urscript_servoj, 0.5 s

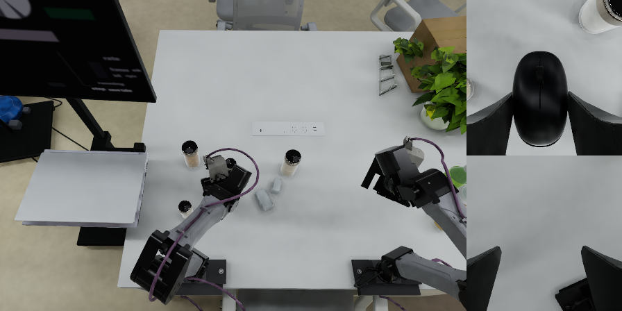R joints 25 64 64 -68 27 47, 220 -266 200, 50 -27 -82, -47 -89 0, 87. L joints -32 71 38 -31 -30 -44, 245 231 74, 58 22 -79, 34 -94 -2, 55. Camera -124 193 1064, 46 -1 -89, 0 -100 1
servoj([0.4401, 1.1159, 1.1206, -1.1825, 0.4704, 0.8270]) # right
rq_move(1) # right
servoj([-0.5553, 1.2401, 0.6595, -0.5468, -0.5151, -0.7758]) # left
rq_move(92) # left

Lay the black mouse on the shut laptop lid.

rq_move(0) # right
servoj([-0.5575, 1.2288, 0.6603, -0.5393, -0.5302, -0.7804]) # left
rq_move(213) # left
